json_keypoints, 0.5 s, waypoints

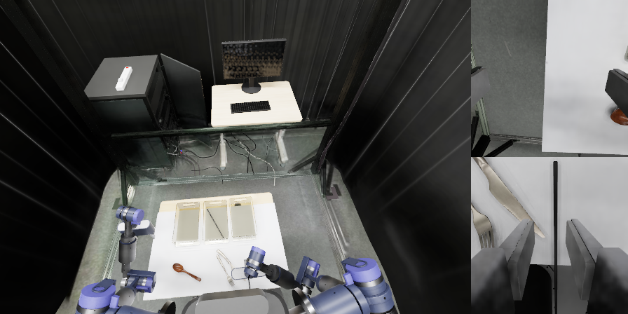R 200 -65 100, 21 1 -98, 3 -100 -1, 22. L 412 486 148, -2 1 -100, 3 -100 -1, 90. Camera -58 -16 1354, 64 -3 -77, -8 -100 -3
{"right": {"points": [175.5, -66.8, 217.3, 199.7, -44.1, 100.1, 201.0, -86.5, 99.8]}, "left": {"points": [414.0, 485.5, 268.3, 413.7, 431.3, 148.0, 410.3, 541.0, 148.7]}}

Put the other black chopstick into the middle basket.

{"right": {"points": [164.5, -70.5, 204.0, 186.0, -47.9, 86.1, 187.4, -90.4, 85.9]}, "left": {"points": [414.1, 485.1, 268.2, 413.7, 431.1, 147.9, 410.2, 540.6, 148.6]}}
